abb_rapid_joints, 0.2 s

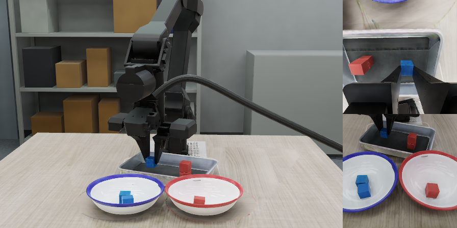R joints -17 69 37 -59 0 3, 152 -45 40, -2 1 -100, -34 -94 0, 16. Camera 1031 36 342, -97 -4 -23, -5 100 0
MoveAbsJ [-16.8,68.8,37.0,-59.5,-0.4,3.4], vmax, fine, tool0;
g_MoveTo 15.7;

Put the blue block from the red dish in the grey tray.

MoveAbsJ [-16.5,69.5,35.7,-57.5,-0.1,4.2], vmax, fine, tool0;
g_MoveTo 8.9;
